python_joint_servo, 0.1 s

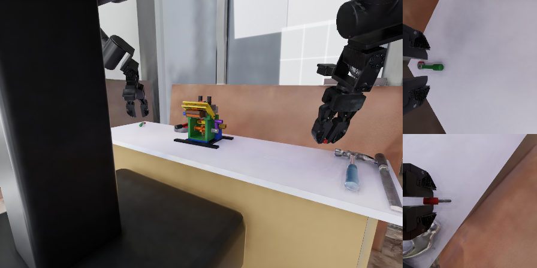R joints -18 -67 55 -84 -45 26 17, 351 -420 59, 28 22 -93, 61 -79 0, 12. L joints -46 63 -111 -106 -59 39 -51, 307 388 66, 35 32 -88, -67 74 0, 29. Camera -368 -459 231, 80 55 -25, 57 -82 0
right.servo_j([-0.320, -1.169, 0.966, -1.470, -0.781, 0.449, 0.305])
right.gripper.move(0.012)
left.servo_j([-0.797, 1.107, -1.934, -1.854, -1.035, 0.672, -0.884])
left.gripper.move(0.029)

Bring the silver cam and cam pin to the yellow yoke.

right.gripper.move(0.000)
left.servo_j([-0.795, 1.097, -1.932, -1.831, -1.022, 0.664, -0.866])
